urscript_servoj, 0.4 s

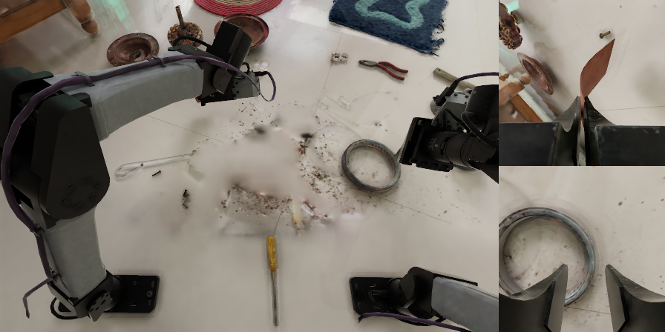R joints -12 76 43 -22 0 0, 300 -373 70, 57 -12 -81, -20 -98 0, 41. L joints -31 124 99 -33 -29 57, 492 141 93, 64 18 -74, -74 -11 -67, 3. Camera 54 8 551, 41 1 -91, 1 -100 0
servoj([-0.2084, 1.3190, 0.7536, -0.3804, -0.0024, -0.0029]) # right
rq_move(134) # right
servoj([-0.5408, 2.1680, 1.7251, -0.5742, -0.5117, 0.9972]) # left
rq_move(247) # left

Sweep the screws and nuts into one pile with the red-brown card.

rq_move(137) # right
servoj([-0.5351, 2.1471, 1.6767, -0.4662, -0.4964, 1.0878]) # left
rq_move(255) # left
